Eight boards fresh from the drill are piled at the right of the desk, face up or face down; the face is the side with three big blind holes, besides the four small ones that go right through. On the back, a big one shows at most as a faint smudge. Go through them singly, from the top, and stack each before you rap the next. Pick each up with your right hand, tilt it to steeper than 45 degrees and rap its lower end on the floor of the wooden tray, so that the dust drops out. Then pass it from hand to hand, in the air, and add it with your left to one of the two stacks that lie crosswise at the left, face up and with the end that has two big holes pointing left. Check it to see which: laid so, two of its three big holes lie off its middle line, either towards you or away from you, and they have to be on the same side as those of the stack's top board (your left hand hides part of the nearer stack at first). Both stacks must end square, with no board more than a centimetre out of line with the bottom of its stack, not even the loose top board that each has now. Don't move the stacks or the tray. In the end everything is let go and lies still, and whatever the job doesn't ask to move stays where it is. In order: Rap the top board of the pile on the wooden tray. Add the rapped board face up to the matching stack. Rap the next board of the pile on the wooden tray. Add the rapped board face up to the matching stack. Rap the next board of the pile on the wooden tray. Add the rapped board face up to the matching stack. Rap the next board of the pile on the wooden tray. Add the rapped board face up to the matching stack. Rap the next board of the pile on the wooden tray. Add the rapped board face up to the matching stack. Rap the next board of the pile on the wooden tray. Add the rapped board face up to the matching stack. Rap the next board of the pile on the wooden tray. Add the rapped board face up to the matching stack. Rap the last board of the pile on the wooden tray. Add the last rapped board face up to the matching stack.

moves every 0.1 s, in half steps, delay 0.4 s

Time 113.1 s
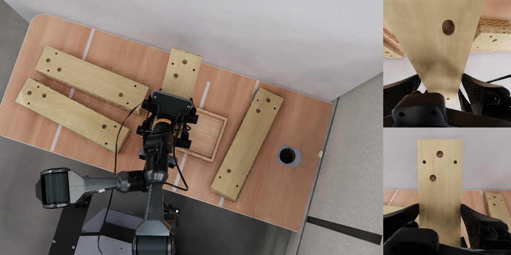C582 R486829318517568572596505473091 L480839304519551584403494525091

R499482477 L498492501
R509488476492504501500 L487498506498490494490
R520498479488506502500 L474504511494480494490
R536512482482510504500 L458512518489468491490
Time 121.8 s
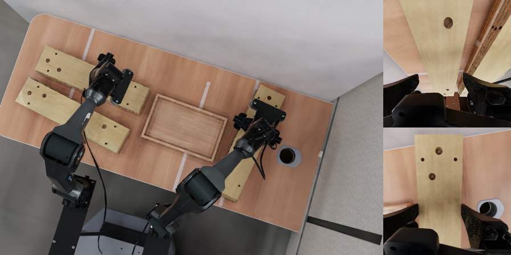C582 R551868298506598517590502456091 L418858335462591516463501407099

R473464496510500492490 L508492491503510501500
R457446497518498490490 L514490485505516503500
R450438502523496486490 L515492482504520505500
R454450509520496489490 L512494485504518505500
R453450516523496488490 L513494487506518506500
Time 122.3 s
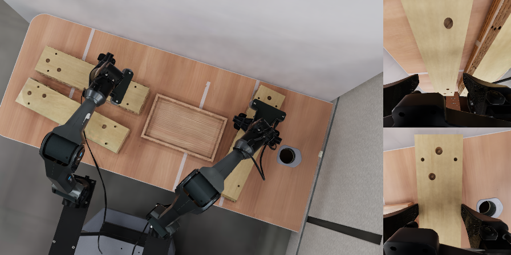C582 R550865297508598518590501456091 L419857335462591518462502408099

R450446521525494487490 L514492485506520506500
R451448523527494485490 L514492485506520506500
R449444530528494484490 L513492483508520506500
R448442534532494483490 L515492482508520506500
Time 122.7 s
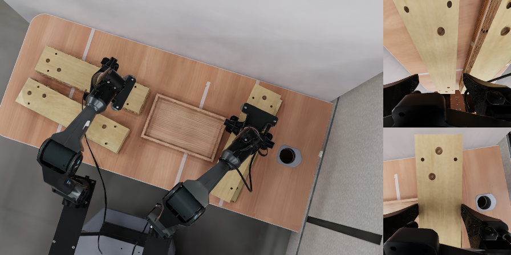C582 R544856296513595527590500456091 L421855332462590521455503411099

R449442536533494485490 L515492482508520506500
R448440540535496486490 L516492480508522506500
R447438543535494486490 L516490480508524506500
R451442542534494487490 L516492480508522506500
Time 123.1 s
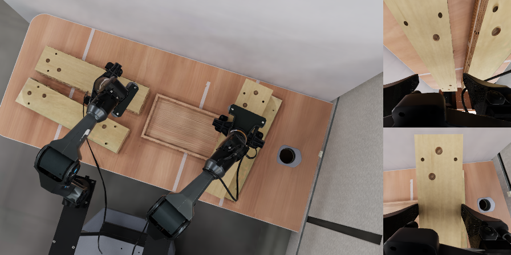C582 R536846298520590540591499459091 L423852329462588528447504415099

R449440542535494486490 L516492480508524506500
R447438543537494486490 L518492477510524505500
R452444541534494489490 L516494478510522505500
R453442543536494488490 L518494477510524505500
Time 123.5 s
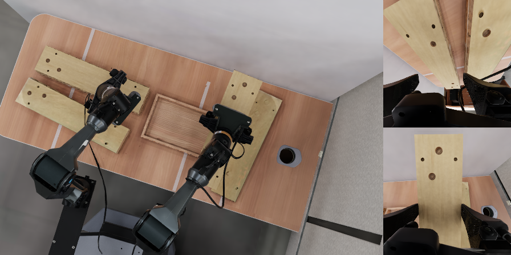C582 R527837303524580555592498462091 L426850325464586536437506422099

R451438544540492487490 L521492474510526505500
R458446537536494488490 L518494479510522505500
R456442540540492487490 L520492477510524505500
R452438541544490486490 L521492474512526504500
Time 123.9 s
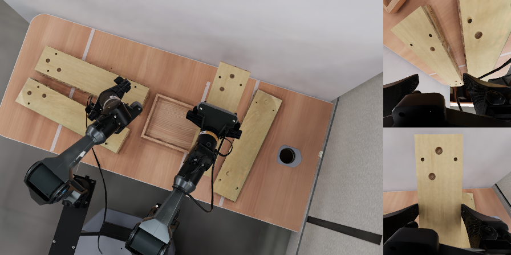C582 R519828309527568569594499465091 L428848321467584544428508431099

R463450533536492488490 L518496479509522503500
R463450533536492488490 L520496479509524503500
R458452533541492489490 L523494473512526504500
R456462533541492489490 L530490469515532506500
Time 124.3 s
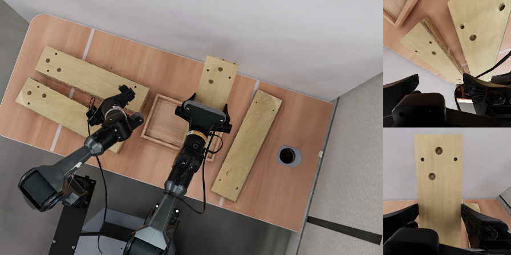C582 R511820314527553581595500468091 L431845317471581552420509441099

R461472530539494489490 L532490468515532506500
R477508520529496492490 L534490470515534506500
R488542515519498494490 L536492469514534504500
R495568510509498497490 L539492470515532506500
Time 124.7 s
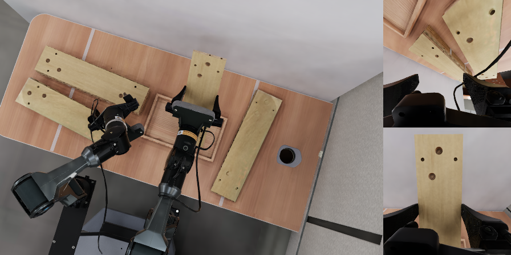C582 R504815319525537590596500473091 L435843312477577559412510453099

R494576508508498497490 L541490472515532506500
R494518508507498496490 L545490477515530506500
R494462508507498496490 L546488479515530508500
R494436506 L553488481515528508500
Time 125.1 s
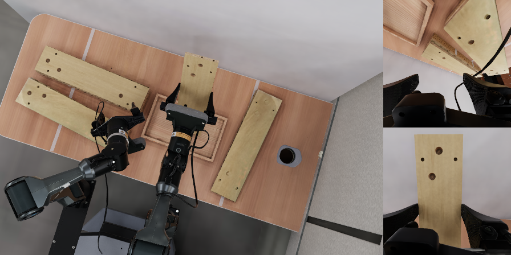C582 R501818321525525594597501474091 L441841307488572568405511471099

R496412506 L558488483515528508500
R491426503497496503490 L563490486516526510500
R484454501486494509490 L570488488516526510500
R476494497473492515490 L574486488517524507500
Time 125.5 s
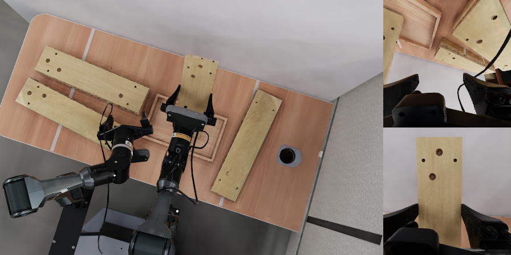C582 R501822321525525594597501474091 L449838303500567574401511489099

R469518496466492518490 L575484490517524507500
R465536495463496516490 L573486491517522507500
R465546495463500514490 L571488491515520508500
R475536500475500508490 L549494494511514507500
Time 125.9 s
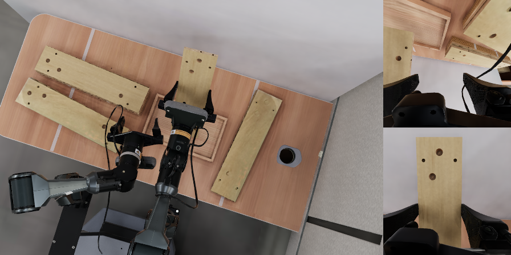C582 R499813321521531593597503477091 L459836300509561578400507505099

R477536501480502502490 L539498498511512507500
R476532504484502501490 L534500499510510505500
R477530506485502501490 L536498501510510505500
R479526507487502500490 L532498500508508506500
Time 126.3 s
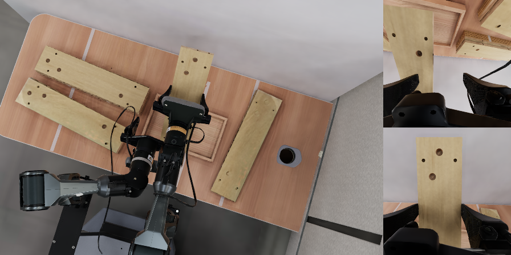C582 R494818319516552584597508477091 L470834298516556581402504517099

R481522506491500499490 L528500501506506504500
R483518506493500498490 L523502501506506504500
R484516508495498497490 L520504502506506504500
R484516508495498497490 L520504502506506506500
